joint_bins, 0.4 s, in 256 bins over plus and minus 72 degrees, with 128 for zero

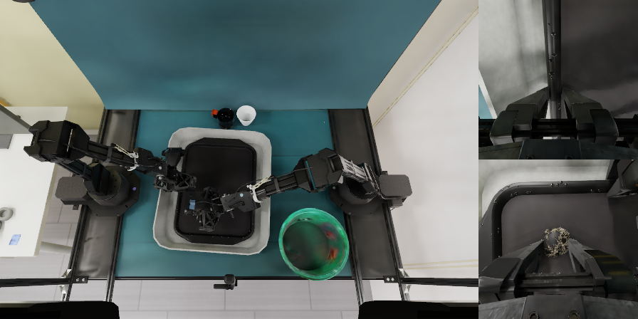R joints 11 39 -9 -17 27 28, -85 131 25, 4 56 -83, 100 -7 -1, 30. L joints 2 -2 53 -1 32 -84, 7 210 21, -1 -12 -99, -5 -99 12, 16. Camera -310 -18 1065, 39 0 -92, 0 -100 0

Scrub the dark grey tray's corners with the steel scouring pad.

134 140 107 131 137 125 0 128 128 128 128 128 128 0
